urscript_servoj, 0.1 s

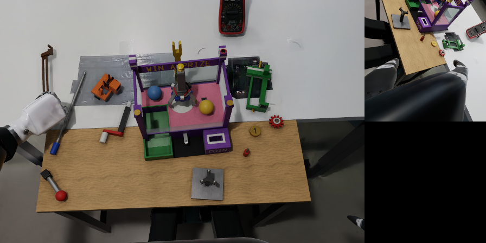R joints 52 -85 -17 -49 24 11 -41, 272 -338 211, 54 61 -58, 84 -35 42, 91, tips -5 62 170, -4 168 174, -16 97 119, -34 98 119, -51 98 109. L joints -53 54 -59 40 90 -13 35, 573 364 30, 69 21 -69, 36 -93 7, 5, tips -13 101 167, -14 136 174, 1 103 122, 22 107 121, 38 110 118. Camera 149 -7 872, 40 1 -92, -3 -100 -3
servoj([0.9139, -1.4809, -0.3022, -0.8481, 0.4150, 0.1847, -0.7077]) # right
rq_move(11) # right
set_thumb([-0.005, 0.062, 0.170]) # right
set_index([-0.004, 0.168, 0.174]) # right
set_middle([-0.016, 0.097, 0.119]) # right
set_ring([-0.034, 0.098, 0.119]) # right
set_little([-0.051, 0.098, 0.109]) # right
servoj([-0.9221, 0.9435, -1.0271, 0.6920, 1.5654, -0.2331, 0.6173]) # left
rq_move(242) # left
set_thumb([-0.013, 0.101, 0.167]) # left
set_index([-0.014, 0.136, 0.174]) # left
set_middle([0.001, 0.103, 0.122]) # left
set_ring([0.022, 0.107, 0.121]) # left
set_little([0.038, 0.110, 0.118]) # left

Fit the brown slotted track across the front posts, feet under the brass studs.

rq_move(0) # right
set_thumb([-0.005, 0.063, 0.170]) # right
set_index([-0.005, 0.167, 0.175]) # right
servoj([-0.9366, 0.9745, -1.0836, 0.6514, 1.5102, -0.1968, 0.6013]) # left
rq_move(255) # left
set_middle([0.001, 0.103, 0.121]) # left
